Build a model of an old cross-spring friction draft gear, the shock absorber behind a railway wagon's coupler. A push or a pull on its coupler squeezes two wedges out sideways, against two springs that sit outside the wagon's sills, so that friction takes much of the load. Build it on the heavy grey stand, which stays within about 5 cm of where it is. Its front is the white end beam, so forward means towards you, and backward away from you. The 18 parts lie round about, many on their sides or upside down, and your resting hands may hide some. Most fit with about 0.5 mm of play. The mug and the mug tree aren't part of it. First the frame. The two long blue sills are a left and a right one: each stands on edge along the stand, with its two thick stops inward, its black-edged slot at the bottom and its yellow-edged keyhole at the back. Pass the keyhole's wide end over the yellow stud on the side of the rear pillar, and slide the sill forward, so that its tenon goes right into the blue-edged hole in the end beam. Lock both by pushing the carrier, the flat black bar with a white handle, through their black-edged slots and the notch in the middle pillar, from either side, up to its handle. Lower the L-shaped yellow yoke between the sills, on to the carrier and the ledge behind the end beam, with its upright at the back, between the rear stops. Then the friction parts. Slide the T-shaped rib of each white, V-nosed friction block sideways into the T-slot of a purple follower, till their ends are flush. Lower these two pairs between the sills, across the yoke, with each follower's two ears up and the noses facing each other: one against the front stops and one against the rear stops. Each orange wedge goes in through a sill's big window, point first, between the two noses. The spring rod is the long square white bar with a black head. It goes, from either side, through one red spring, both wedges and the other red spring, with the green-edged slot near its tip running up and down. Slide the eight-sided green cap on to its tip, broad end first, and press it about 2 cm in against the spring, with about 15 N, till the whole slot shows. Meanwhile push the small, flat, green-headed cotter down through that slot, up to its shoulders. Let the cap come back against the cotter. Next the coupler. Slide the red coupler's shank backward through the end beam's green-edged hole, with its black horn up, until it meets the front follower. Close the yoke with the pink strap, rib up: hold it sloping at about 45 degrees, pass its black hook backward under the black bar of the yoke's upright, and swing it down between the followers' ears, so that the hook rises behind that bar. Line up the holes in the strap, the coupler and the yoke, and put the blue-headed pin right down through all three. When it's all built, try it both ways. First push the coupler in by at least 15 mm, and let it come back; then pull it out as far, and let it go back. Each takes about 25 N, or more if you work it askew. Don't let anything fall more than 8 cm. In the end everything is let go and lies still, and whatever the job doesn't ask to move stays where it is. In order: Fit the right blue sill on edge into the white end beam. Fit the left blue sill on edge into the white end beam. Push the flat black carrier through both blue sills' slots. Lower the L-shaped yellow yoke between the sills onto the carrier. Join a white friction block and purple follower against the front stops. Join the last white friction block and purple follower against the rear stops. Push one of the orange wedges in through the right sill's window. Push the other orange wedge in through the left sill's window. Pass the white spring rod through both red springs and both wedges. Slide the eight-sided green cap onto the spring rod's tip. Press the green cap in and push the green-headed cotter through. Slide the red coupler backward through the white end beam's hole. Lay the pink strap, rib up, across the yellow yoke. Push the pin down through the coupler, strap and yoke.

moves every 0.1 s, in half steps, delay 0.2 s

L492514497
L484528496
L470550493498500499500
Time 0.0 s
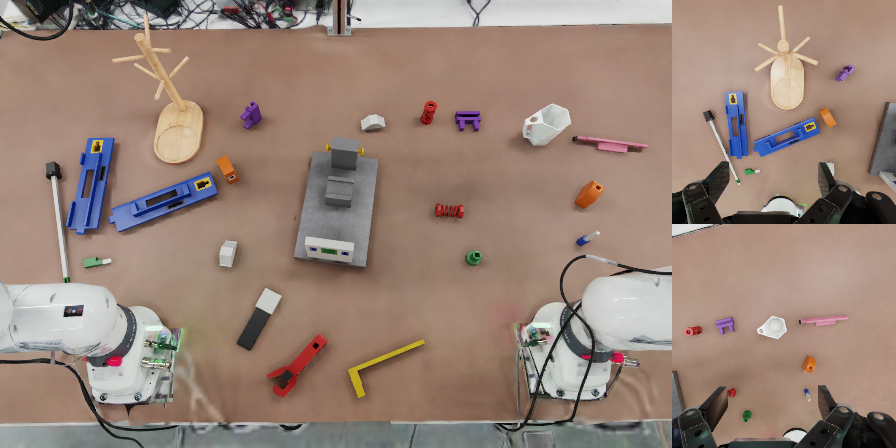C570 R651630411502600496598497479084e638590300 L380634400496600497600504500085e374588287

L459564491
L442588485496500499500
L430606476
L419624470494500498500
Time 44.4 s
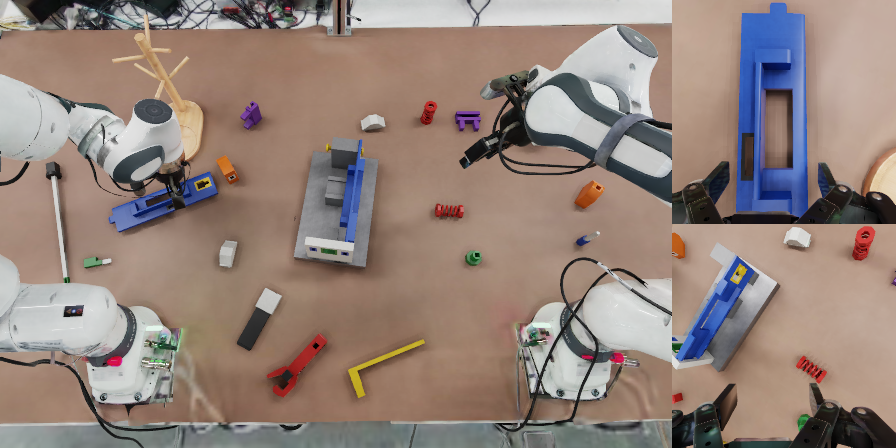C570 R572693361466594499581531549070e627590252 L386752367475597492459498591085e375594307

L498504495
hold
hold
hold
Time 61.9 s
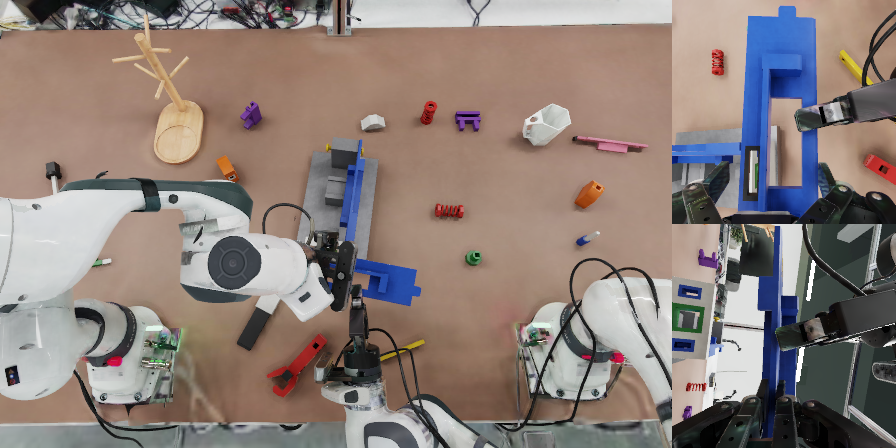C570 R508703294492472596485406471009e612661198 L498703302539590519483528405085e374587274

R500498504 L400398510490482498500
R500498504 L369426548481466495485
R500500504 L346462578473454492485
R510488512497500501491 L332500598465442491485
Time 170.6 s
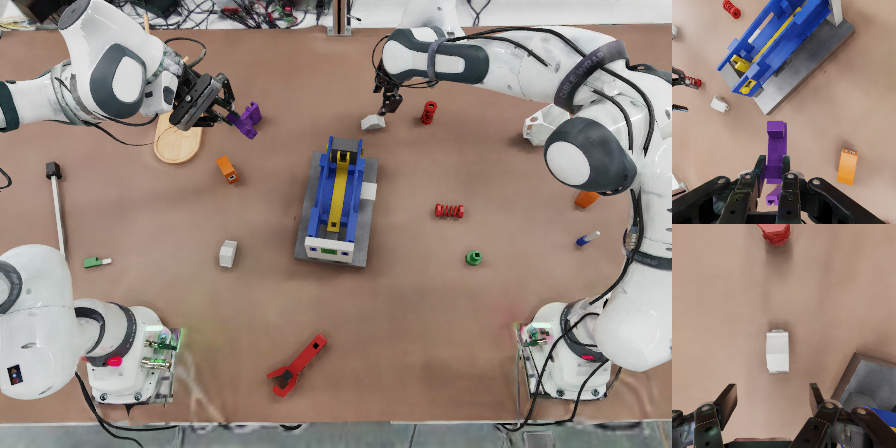C570 R526732427475597496517500401070e600623334 L439692388546588509433541438017e357589285

L500502504
hold
L500500504
R502528501 L500498504
R504554500501500503500
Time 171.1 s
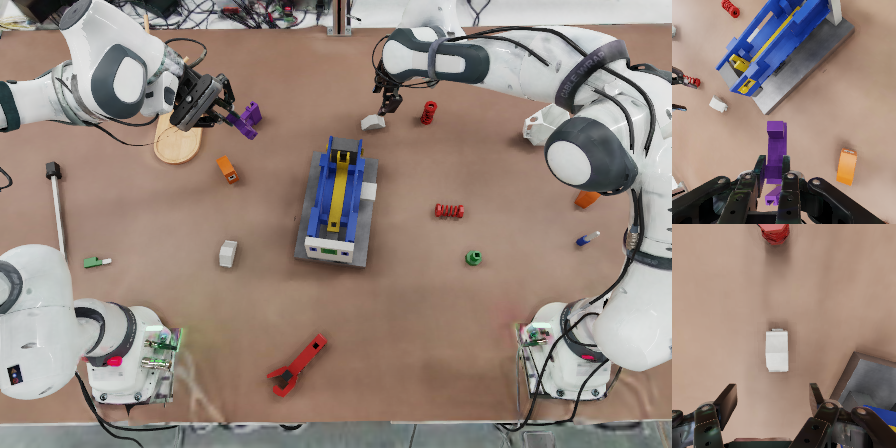C570 R526732426475597496517500401070e600623334 L439693388546589508433541438017e358589286

R497572501
R488582504
R480576508
R477568511
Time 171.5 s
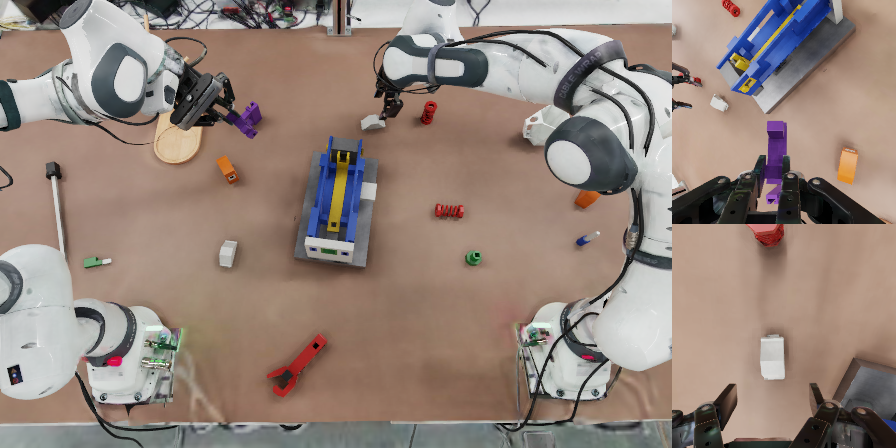C570 R527737425475597495517499401070e600623335 L439693388545589509433541438017e358589286

R478554513
R477544515
R477536517
R476532519
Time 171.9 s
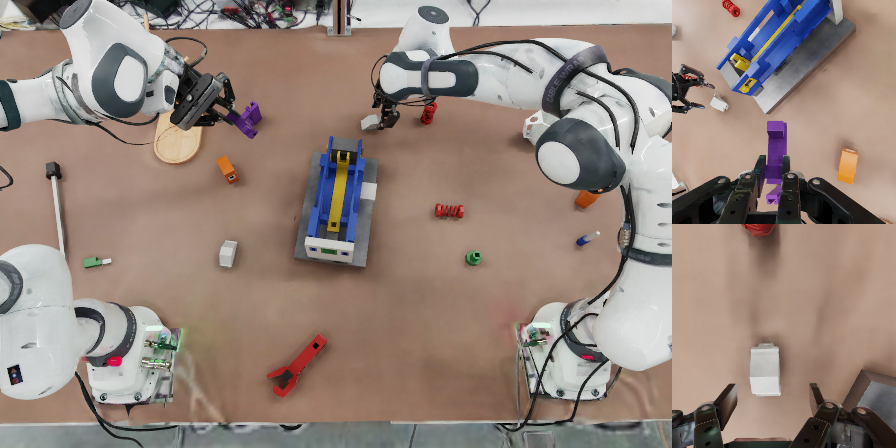C570 R526746424475597495516499401070e599627337 L439693388546589509433541438017e358589286

R475532521
R475532521
R475532521
R476530519
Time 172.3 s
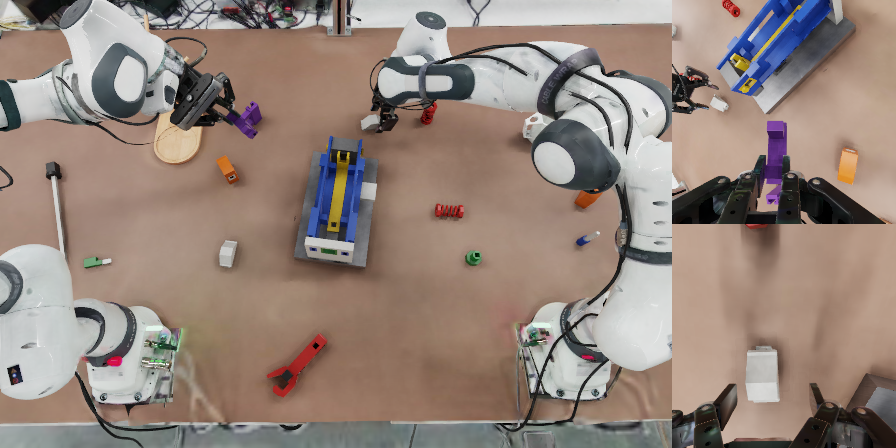C570 R525749423475597495516499401070e598629337 L439693388546589509433541438017e358589286

R478526520503498503495
R480520520503498503495
R480516520503498503489
R480516518503498503494
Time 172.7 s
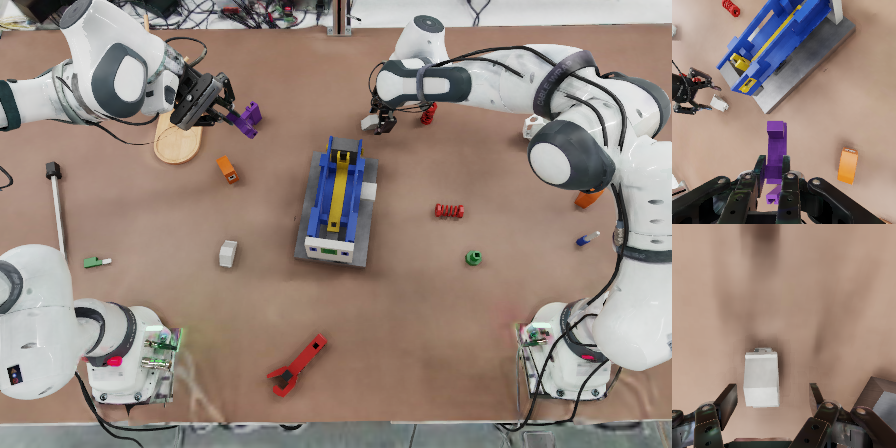C570 R525751423475597495516499401065e597631338 L439693388546589509433541438017e358589286

R481514517503498503489
R483514517503498503495
R484512515503498503490
R487510512501500503494
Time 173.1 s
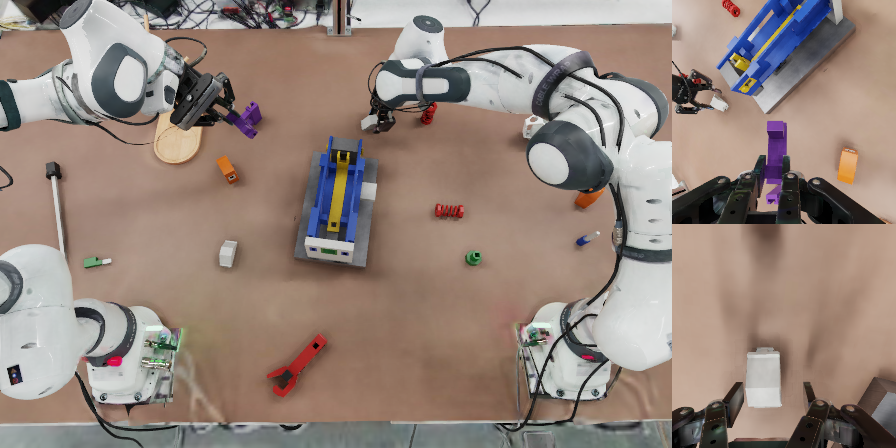C570 R524752424475597495517499401056e597631339 L439693388546589509433541438017e358589286

R491504507502500501460
R497500503500500500460
R502496501500500500460
R504494500500500500464
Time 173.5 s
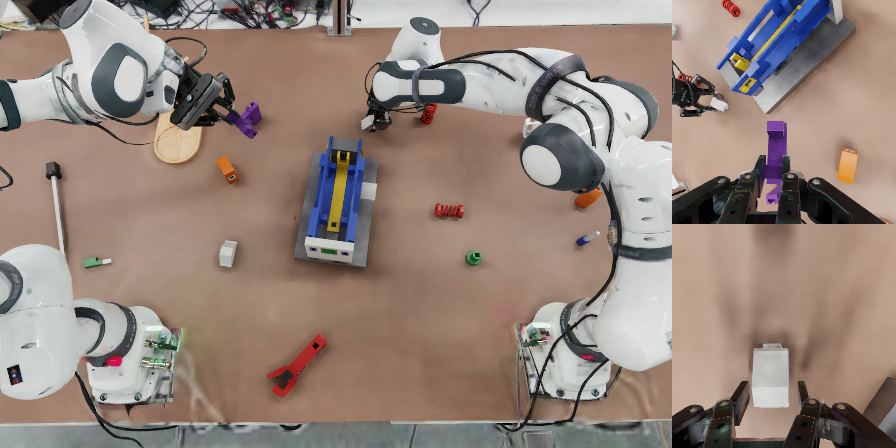C570 R522754426474596496518500402035e596634339 L439693388546589509433541438017e358589286

R507496498501500498468
R506496496499500497468
R504496495498500499468
R502496494
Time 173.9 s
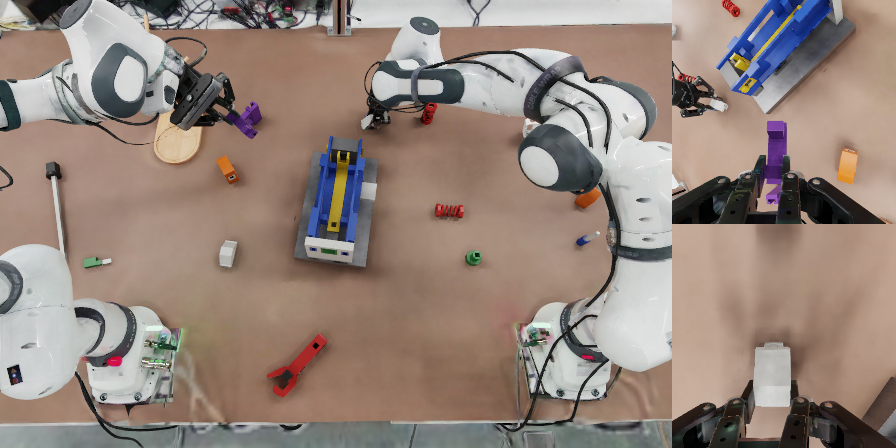C570 R522753426473596496518501402032e596635339 L439693388546589509433541438017e358589286

R504496495
R504496495
R504496495
R504496495
R504496495
R503496497
R503496497
R503498499
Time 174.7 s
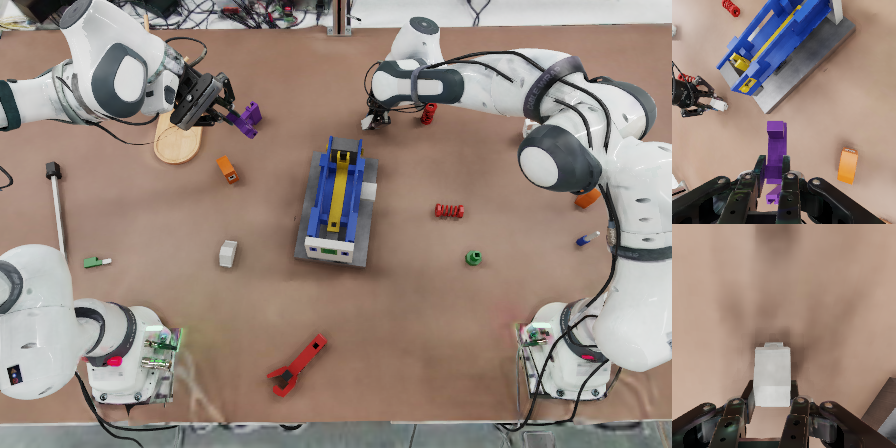C570 R522753426474596496518500402032e596634339 L439693388546589509433541438017e358589286

hold
hold
hold
hold
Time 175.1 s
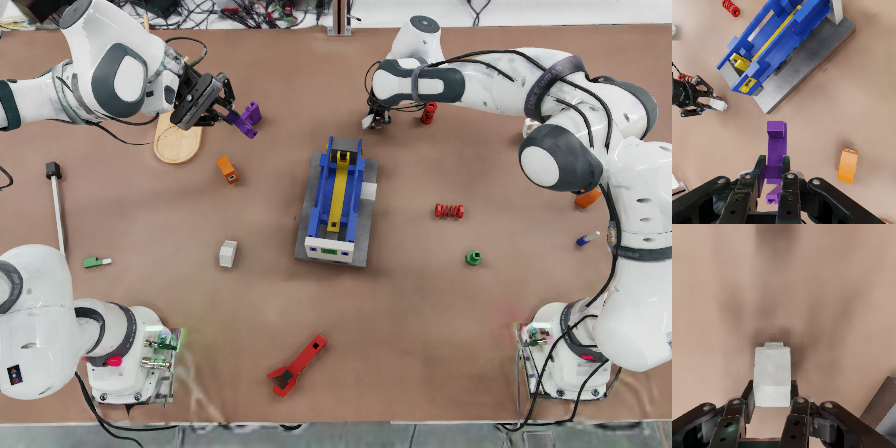C570 R522753426474596495518500402032e596634339 L439693388546589509433541438017e358589286

hold
R499484497 L515496495498502499490
R499466497 L527492491
R501436496 L550486484496504500490
R504414495500498500490 L566482482495504502490
R523384485498482506490 L591476474490506505490
R539364474498466512490 L610472468485508507490
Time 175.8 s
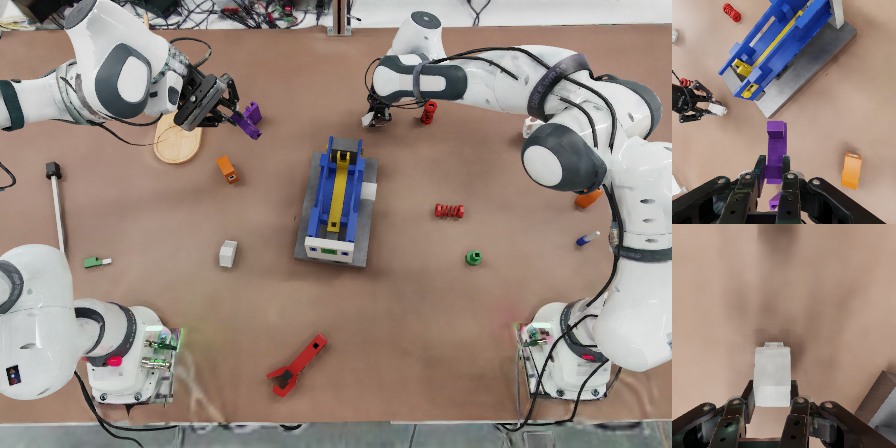C570 R522749426473596495518500402032e597632338 L443692387547588508432541440017e359589286

R561352461496444522490 L633470463481510510490
R576346449496432528490 L645468464480512514490
R585352444498424535490 L651470466479512516490
R583362443499422538490 L652474469479512516490
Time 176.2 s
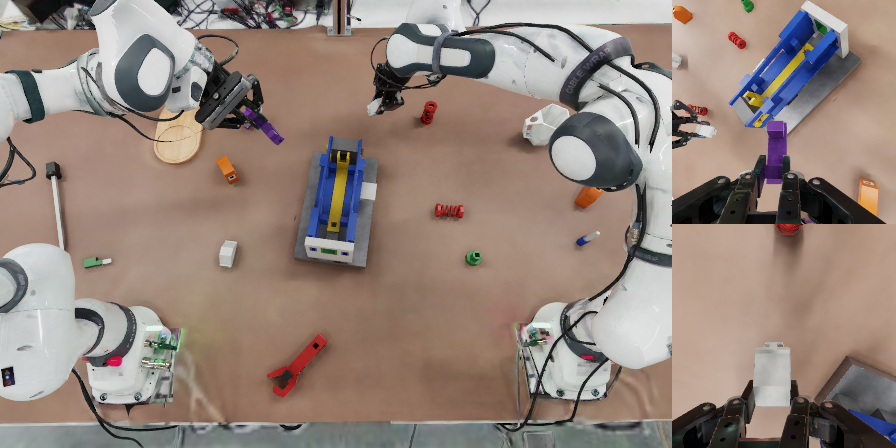C570 R527729423469594488536500407032e604622335 L459686381548588499428539442017e365588288

R574378438501422543490 L635480475483510517490
R565392434504424546490 L618486481486508516490
R555406424507426551490 L590492488489504513490
R550416416508428554490 L571494492490500511490
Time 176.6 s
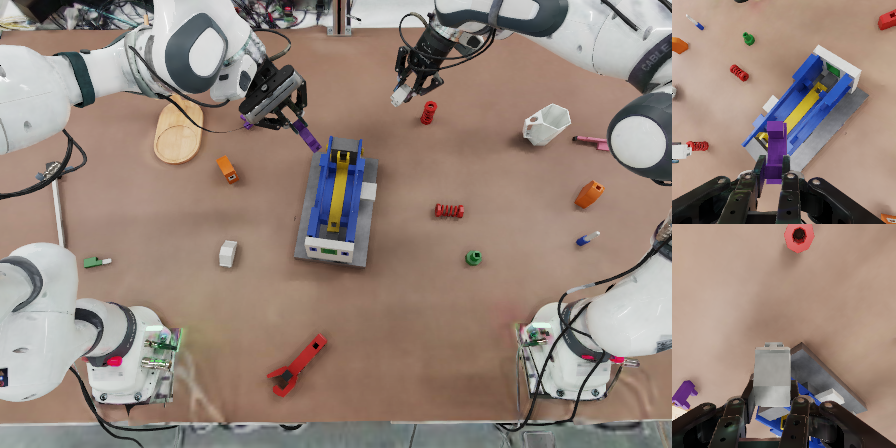C570 R540707415458586472569510428032e617610331 L481680374544589487422531446017e382589290

R540432402511432557490 L549496495492498510490
R534444391513434558490 L536496496493496508490
R523464379514438561490 L520500497493496508490
R514478369515440563490 L509504499493494508490
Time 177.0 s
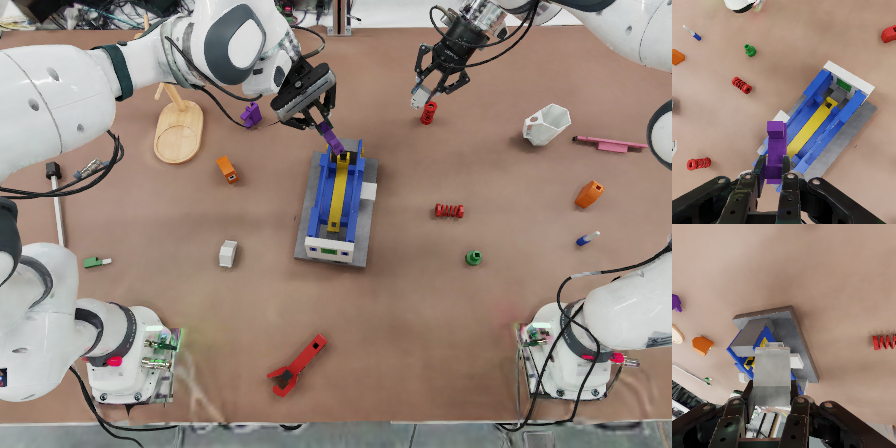C570 R547693402449574456585535459032e625605327 L493678372542589484419528448017e393591290

R501490364516444566490 L502506501493494506490
R493498363518448568490 L497508501493494506490
R472500362519452571490 L497510501493494506490
R457498363519456571490 L496510500493494506490
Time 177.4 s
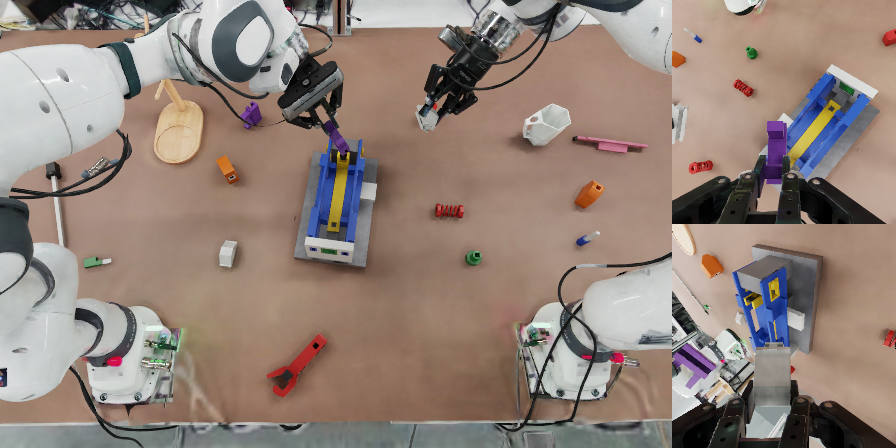C570 R548689382443558442576565490032e629600321 L495677371541590483419528448017e395592290

R423498374520460573490 L497508503495496507490
R396496383520464573490 L498506506499496504490
R384496409519470564490 L498504506
R380500432516478555490 L499502504
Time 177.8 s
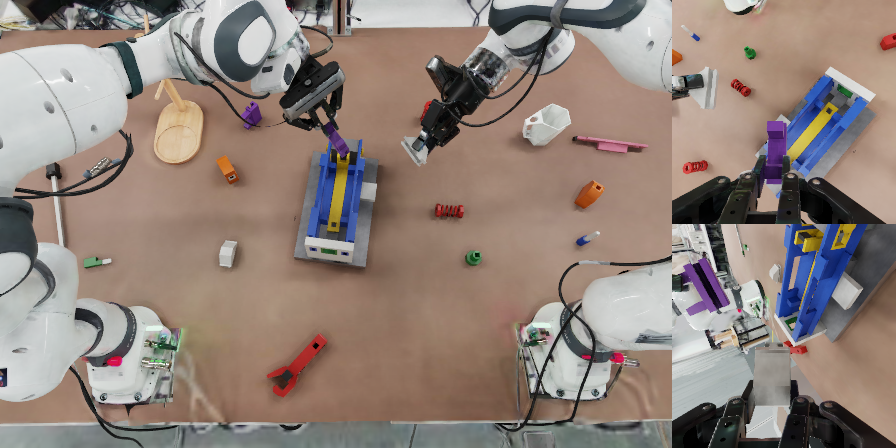C570 R540689361439540432545589512032e629598318 L495678371540590482419525446017e396592291

R391504473513486541490
R403510503509492529490
R424510527505496517490
R437506545503500510490
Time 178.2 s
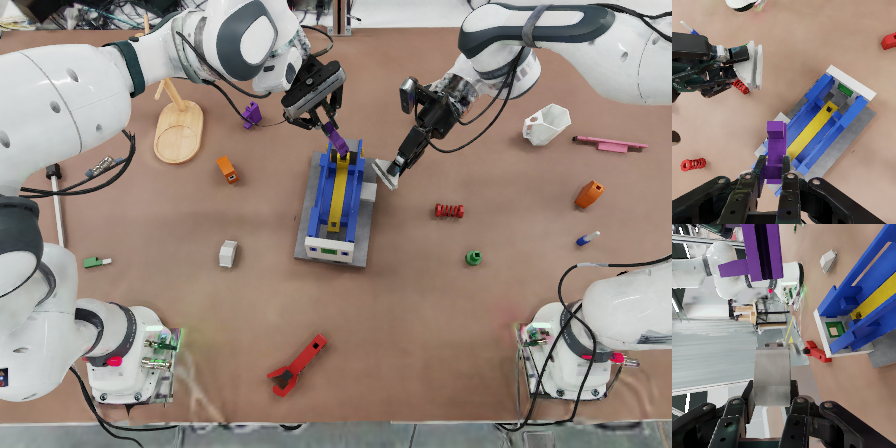C570 R525687347439529426517596523032e626599319 L495679371539590482420524446017e397592291

R453506547502502507490
R466506541
R474508531
R478508524
